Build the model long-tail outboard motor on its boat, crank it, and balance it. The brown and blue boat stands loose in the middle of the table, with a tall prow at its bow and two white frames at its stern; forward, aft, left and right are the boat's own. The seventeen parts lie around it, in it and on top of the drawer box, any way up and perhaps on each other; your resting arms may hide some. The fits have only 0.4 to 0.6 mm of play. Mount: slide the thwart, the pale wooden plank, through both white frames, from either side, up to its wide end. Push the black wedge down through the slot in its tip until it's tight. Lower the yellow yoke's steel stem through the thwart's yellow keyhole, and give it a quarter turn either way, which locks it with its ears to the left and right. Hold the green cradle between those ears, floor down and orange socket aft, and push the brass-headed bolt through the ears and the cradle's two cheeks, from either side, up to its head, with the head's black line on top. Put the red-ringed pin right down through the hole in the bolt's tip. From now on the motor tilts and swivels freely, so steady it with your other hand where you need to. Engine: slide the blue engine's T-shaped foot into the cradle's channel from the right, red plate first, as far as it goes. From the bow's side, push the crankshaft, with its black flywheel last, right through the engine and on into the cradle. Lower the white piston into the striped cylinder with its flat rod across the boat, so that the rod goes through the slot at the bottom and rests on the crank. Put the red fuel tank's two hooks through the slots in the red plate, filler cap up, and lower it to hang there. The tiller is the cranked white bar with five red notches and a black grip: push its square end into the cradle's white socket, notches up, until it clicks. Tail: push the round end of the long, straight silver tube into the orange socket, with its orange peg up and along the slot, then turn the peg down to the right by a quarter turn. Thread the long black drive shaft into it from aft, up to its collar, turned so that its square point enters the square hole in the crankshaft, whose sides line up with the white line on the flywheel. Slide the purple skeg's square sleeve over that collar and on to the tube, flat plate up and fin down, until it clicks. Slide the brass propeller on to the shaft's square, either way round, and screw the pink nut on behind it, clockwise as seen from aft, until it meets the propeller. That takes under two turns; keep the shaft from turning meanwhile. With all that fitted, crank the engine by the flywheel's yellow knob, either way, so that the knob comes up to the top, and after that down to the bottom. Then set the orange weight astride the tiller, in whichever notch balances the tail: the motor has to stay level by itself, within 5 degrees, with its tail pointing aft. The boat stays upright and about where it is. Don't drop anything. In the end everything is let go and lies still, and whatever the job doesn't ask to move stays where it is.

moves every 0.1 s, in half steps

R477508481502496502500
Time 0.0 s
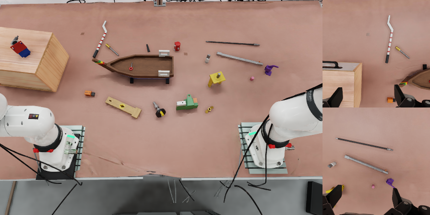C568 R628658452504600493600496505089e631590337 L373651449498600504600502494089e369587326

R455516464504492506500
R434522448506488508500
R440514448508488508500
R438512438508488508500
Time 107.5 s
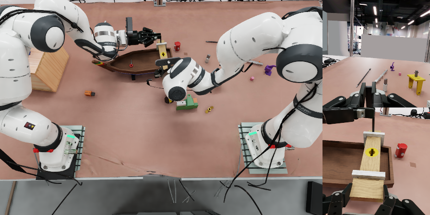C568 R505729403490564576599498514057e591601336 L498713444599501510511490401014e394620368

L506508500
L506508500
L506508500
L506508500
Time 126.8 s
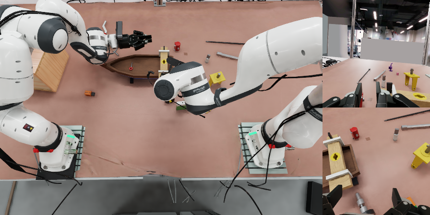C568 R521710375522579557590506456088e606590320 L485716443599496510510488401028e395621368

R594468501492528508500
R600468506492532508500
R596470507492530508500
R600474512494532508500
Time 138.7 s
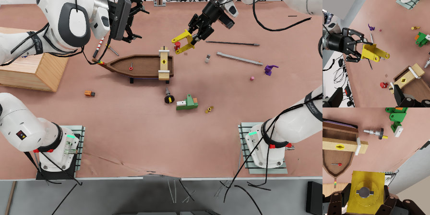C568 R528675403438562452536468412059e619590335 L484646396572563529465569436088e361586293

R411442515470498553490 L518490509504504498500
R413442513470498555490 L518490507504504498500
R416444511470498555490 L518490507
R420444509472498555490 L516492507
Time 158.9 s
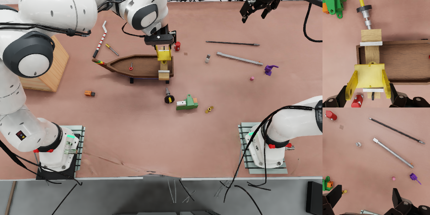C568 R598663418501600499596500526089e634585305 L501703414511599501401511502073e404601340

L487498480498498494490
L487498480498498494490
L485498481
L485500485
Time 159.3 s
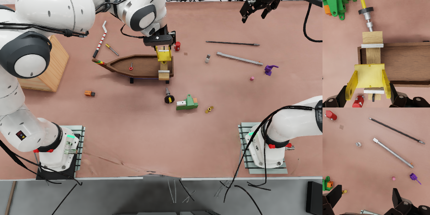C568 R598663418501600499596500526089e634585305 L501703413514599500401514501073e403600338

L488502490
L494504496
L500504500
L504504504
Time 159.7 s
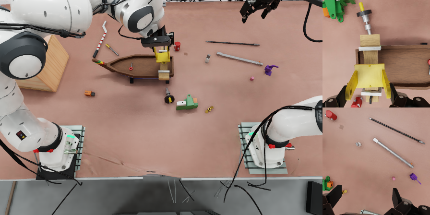C568 R598663418501600499596500526089e634585305 L499702411514599500401514501073e402599337

L504502504
L506502504
L506502504
L506502504
L506502504
L504502504
L504502504
L506502506
L506502506
L506502506
L506504504
L504504502
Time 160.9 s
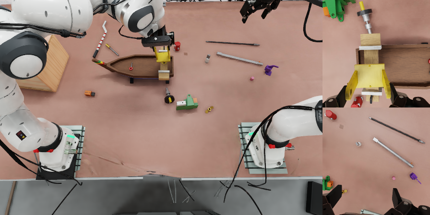C568 R598663418501600499597500526089e634585305 L499703411514599500401514501073e402599337

L502504502
L500504500
hold
L498502498
L496502498
L494504498
L494504498
L492504498
L490504498
L494504498500500504490
L496506498500500508490
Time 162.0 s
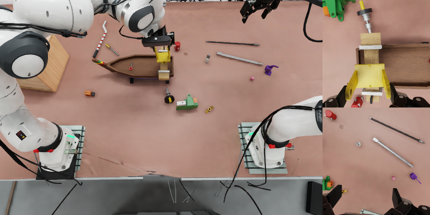C568 R598663418501600499597500526089e634585305 L499703412514599500401514501073e403600338

L498506498500500512490
L502506498500500514490
L504506500501500518490
L506506498501498518490
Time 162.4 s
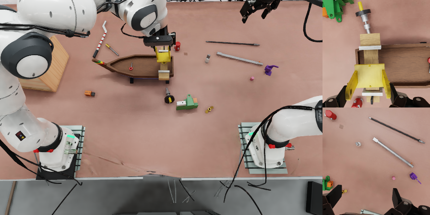C568 R598663418501600499597500526089e634585305 L500703412510599499401510502073e404601339

L506506498501496518490
L506508498501496518490
L504508498501496516490
L504510500503496516490
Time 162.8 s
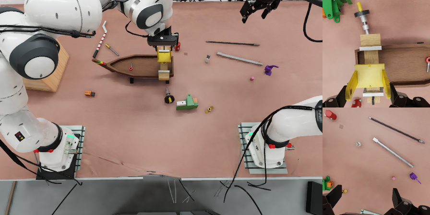C568 R598663418501600499597500526089e634585305 L502703411505600499400505503073e407603340

L500510500504496512490
L498510502504496510490
L496512502502496508490
L494512502502496506490
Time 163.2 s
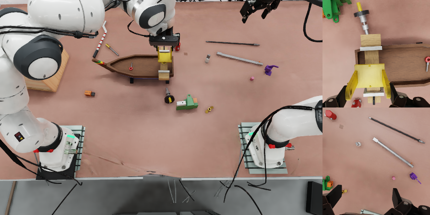C568 R598663418501600499597500526089e634585305 L503703411503600499400503503073e409604340

L492512502504496506490
L492512502504496506490
L492512502504496506490
L492510504502498504490
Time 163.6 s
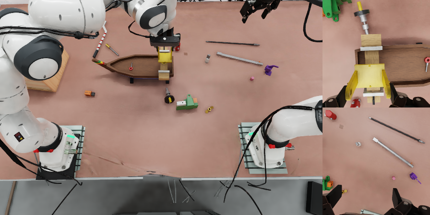C568 R598663418501600499597500526089e634585305 L503703411501600500400501502073e409605340

L490510504
L490510504
L490510504
L490510504
L490510504
L490510504
L490510504
L496504502
L500498500
L498496502
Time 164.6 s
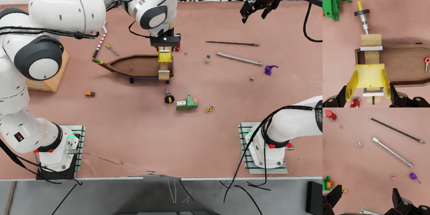C568 R598663418501600499597500526089e634585305 L503703411501600500400501501073e409605340

L496494502
L494492502
L490492504
L490494504
L488496504
L488496504
L490498504
L490498504
L490498504
L488498504
L488498504
L490498504
L490498504
L490498504
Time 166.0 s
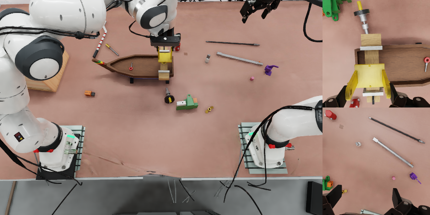C568 R598663418501600499597500526089e634585305 L503703411501600500400501501073e410605340

L490498502
L492498500
L492498500
L494498498
L494498498
L494498498
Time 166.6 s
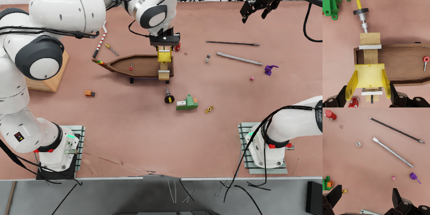C568 R598663418501600499597500526089e634585305 L502703412500600500400500501073e409605340

L496498496
L496498496
L498498494
L498498494
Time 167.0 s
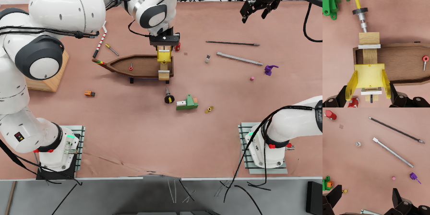C568 R598663418501600499597500526089e634585305 L502703412500600500400500501073e409605340

L498498494
L498500492504500498490
L498500492510498498490
L496500488514498496490
L496500486516498495490
L496502488512496494490
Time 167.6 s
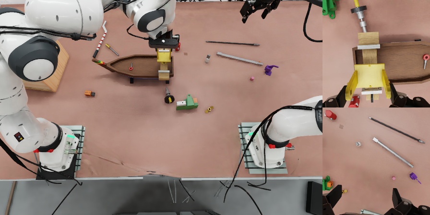C568 R598663418501600499597500526089e634585305 L501703411501600505400501503073e408603338

L496502490508494496490
L498502494504494498490
L500500496504494498490
L500500496502494500490
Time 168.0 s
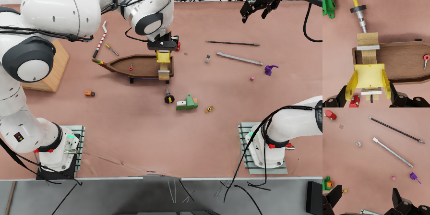C568 R598663418501600499597500526089e634585305 L501703410503600507400502504073e406601336

L500500494502494500490
L500502494502494500490
L500502492502494500490
L500502492502494500490
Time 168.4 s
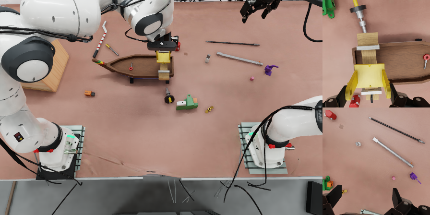C568 R598663418501600499597500526089e634585305 L501703410503600508400502504073e406601336

L500502492500494500490
L500502494498492500490
L502502496494492502490
L502502498492494504490
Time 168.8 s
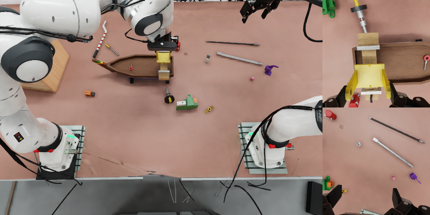C568 R598663418501600499597500526089e634585305 L501703410503600508400503503073e406601336

L504502502490496504490
L504504504488496506490
L508504508486496506490
L510508512486498506490
